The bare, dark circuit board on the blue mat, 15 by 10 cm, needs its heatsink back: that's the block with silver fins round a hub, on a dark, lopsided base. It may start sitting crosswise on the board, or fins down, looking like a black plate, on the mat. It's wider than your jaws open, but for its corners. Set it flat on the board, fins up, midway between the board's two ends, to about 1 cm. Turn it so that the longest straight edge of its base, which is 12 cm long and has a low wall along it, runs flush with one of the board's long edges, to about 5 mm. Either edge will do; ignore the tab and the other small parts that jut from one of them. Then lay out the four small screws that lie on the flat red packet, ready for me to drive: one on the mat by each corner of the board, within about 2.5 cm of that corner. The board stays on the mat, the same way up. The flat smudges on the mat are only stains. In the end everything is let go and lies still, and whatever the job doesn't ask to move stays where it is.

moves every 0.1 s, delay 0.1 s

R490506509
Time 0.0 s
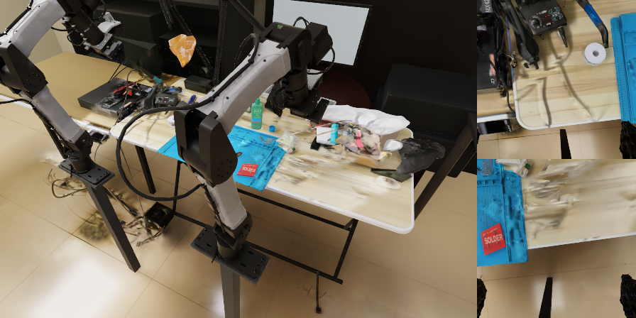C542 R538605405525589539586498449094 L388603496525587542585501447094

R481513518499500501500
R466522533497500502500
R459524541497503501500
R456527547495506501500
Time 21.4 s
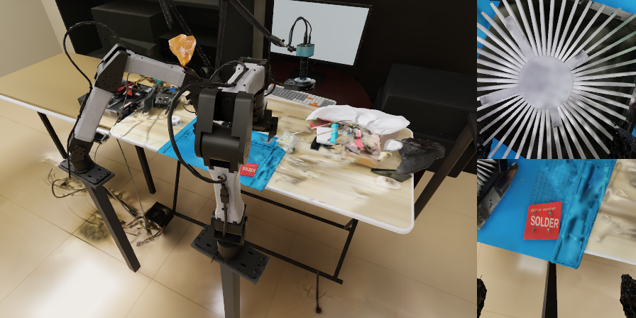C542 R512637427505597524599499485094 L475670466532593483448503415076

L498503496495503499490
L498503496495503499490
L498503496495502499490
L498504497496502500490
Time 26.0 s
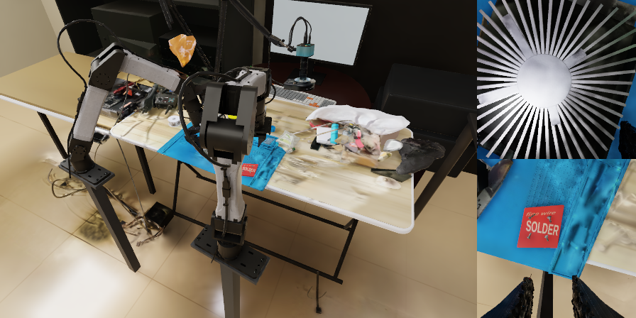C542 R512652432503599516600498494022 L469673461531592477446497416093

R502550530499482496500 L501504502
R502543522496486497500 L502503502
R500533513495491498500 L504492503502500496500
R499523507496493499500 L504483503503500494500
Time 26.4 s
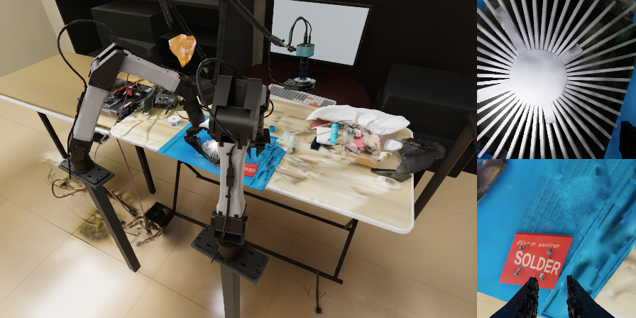C542 R513667437501600509600499506022 L469674461531592476446497416093

R500510507500495498500 L498464506504498492500
R501503508502496498500 L492450509504497491500
R501501507502496498500 L474443517504490494500
R501501506501497498500 L457446522502484498500
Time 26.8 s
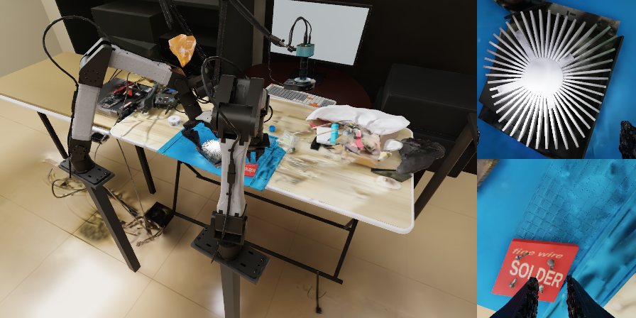C542 R512670437500600508600499508022 L468660462542589481446507416094

R500501506501497498500 L439456529499475503500
R500501506501497498500 L431463531497469506500
R500501506501497498500 L429468529495465507500
R501500505 L430468528494462506500
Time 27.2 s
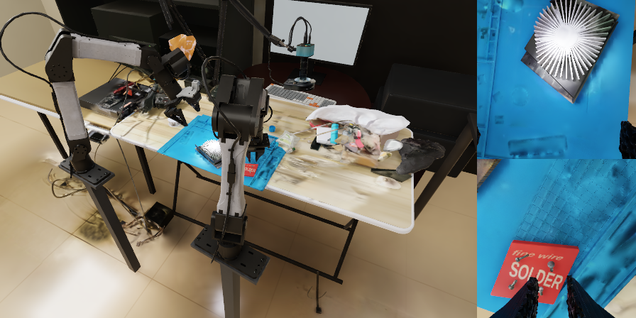C542 R512670437501600508600498510022 L450642471548588494470510405094

R501499504 L430468528494459505500
R501499502 L429468528494457505500
L429469527493455504500
L429469527492454503500
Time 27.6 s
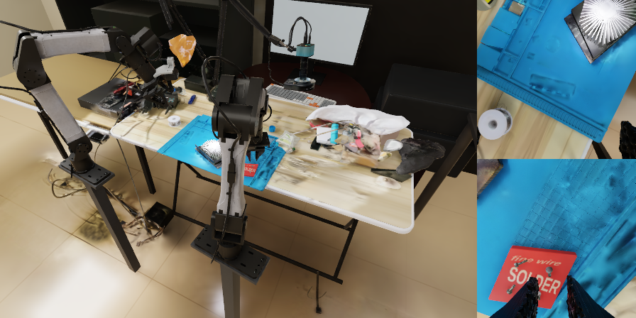C542 R513670439502600509599497511022 L429628479548587512510509401094

L430467528493454502500
L431461529495453500500
L433459528496455499500
L433459527496456499500
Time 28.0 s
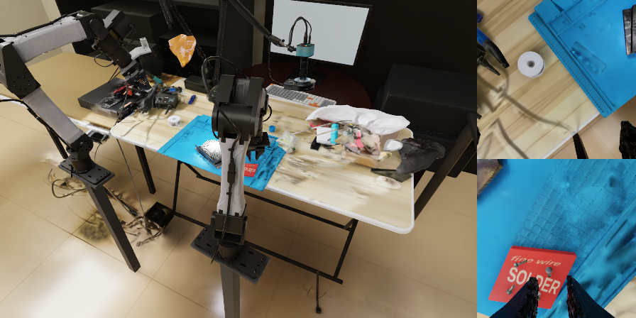C542 R513670439502600509599497511022 L409616488540586530553505415094

L441465523496462500500
L448472519495468500500
L461484513494476501500
L471492511494482502500
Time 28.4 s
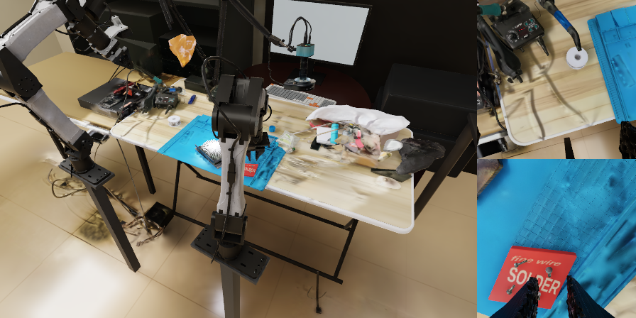C542 R513670439502600509599497511022 L392603494532584544579503438094

L484500508494489502500
L490503506495493502500
L494503506496495502500
L495502507497496502500
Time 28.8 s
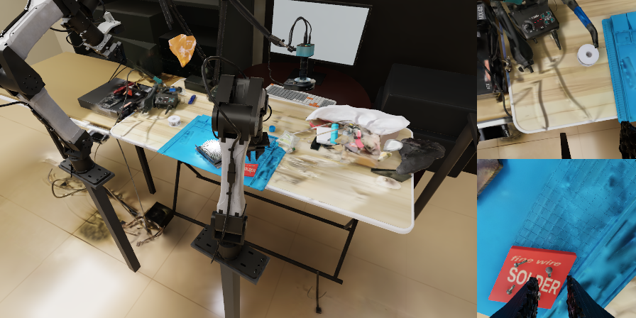C542 R513670439502600509599497511022 L389602494528586542582501443094

L496502508498496501500
L496502508498496501500
L497502507499496501500
L498500504
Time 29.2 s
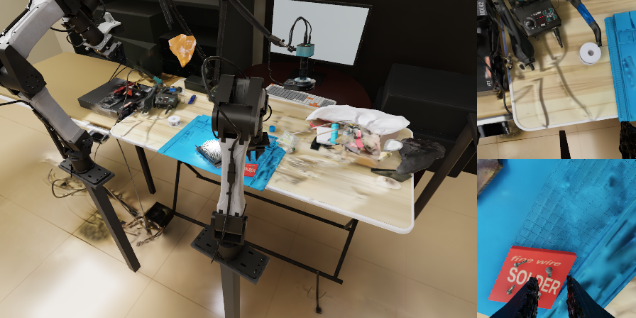C542 R513670439502600509599497511022 L389603496527587541583501445094

L499499502
hold
hold
hold
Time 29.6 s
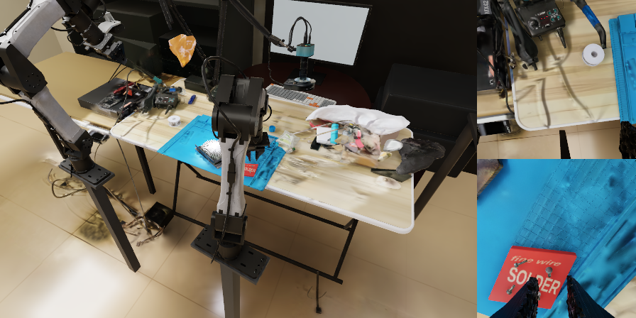C542 R513670439502600509599497511022 L388602496526587542584501446094

hold
R500508498498499501500
R500515496495497501500
R499520494494497501500
R499519494494497502500
R499514495495498501500
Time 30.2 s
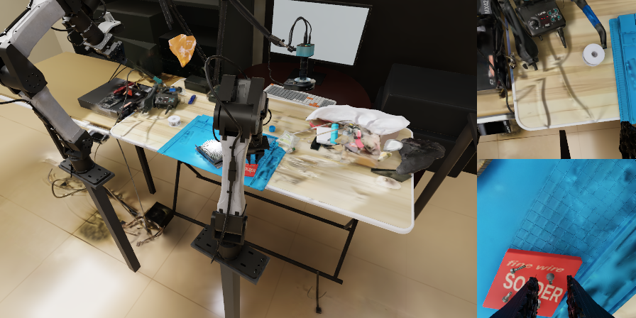C542 R512675438501600503599499512022 L388603496526587542584501446094

R499512495496498501500
R500507496497499501500
R500504497
R500504497
